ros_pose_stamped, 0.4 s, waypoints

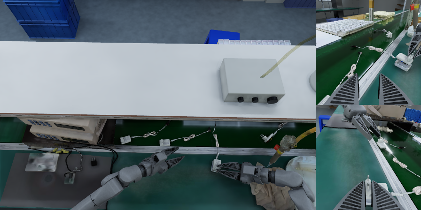R 326 -264 69, 23 81 -54, 97 -20 12, 13. L 391 -53 99, 48 -75 -47, -84 -54 1, 44. Camera 67 43 1278, 46 2 -89, 3 -100 0
right_pose: {position: {x: 0.3261, y: -0.2645, z: 0.0689}, orientation: {x: -0.662, y: -0.576, z: -0.403, w: 0.260}}
right_gripper: {position: 0.0127}
left_pose: {position: {x: 0.3907, y: -0.0532, z: 0.0988}, orientation: {x: 0.752, y: -0.409, z: 0.453, w: 0.250}}
left_gripper: {position: 0.0443}

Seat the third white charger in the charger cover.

right_pose: {position: {x: 0.3260, y: -0.2625, z: 0.0629}, orientation: {x: -0.660, y: -0.578, z: -0.403, w: 0.260}}
right_gripper: {position: 0.0000}
left_pose: {position: {x: 0.3898, y: -0.0529, z: 0.0997}, orientation: {x: 0.752, y: -0.409, z: 0.452, w: 0.250}}
left_gripper: {position: 0.0463}
